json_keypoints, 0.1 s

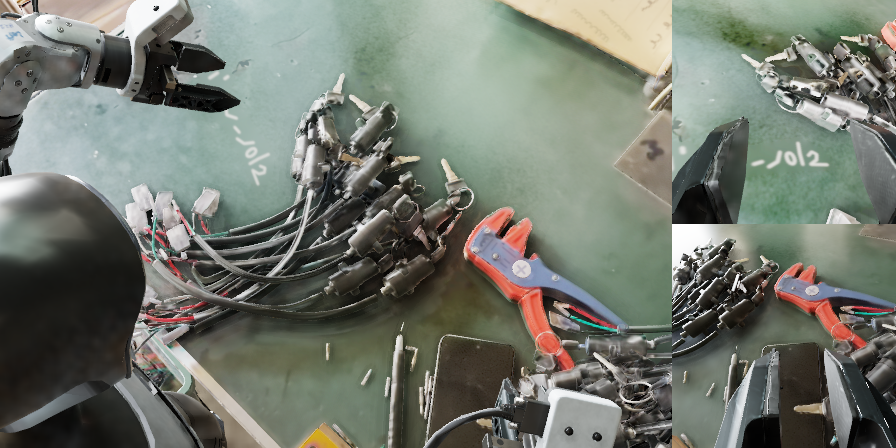R 267 -204 136, 67 57 -47, 57 -81 -16, 24. L 314 224 115, 72 -46 -52, -43 -88 19, 56. Camera 49 -199 758, 32 31 -90, 70 -72 0
{"right": {"points": [185.7, -272.1, 193.3, 254.1, -186.4, 139.9, 279.0, -221.6, 133.1]}, "left": {"points": [228.0, 279.1, 177.8, 297.8, 190.3, 122.2, 330.2, 257.7, 107.4]}}

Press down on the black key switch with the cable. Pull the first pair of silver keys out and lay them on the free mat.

{"right": {"points": [193.5, -242.9, 183.0, 261.1, -157.1, 130.4, 282.1, -183.3, 125.7]}, "left": {"points": [242.6, 256.1, 170.5, 308.6, 167.9, 111.2, 338.8, 230.1, 94.8]}}
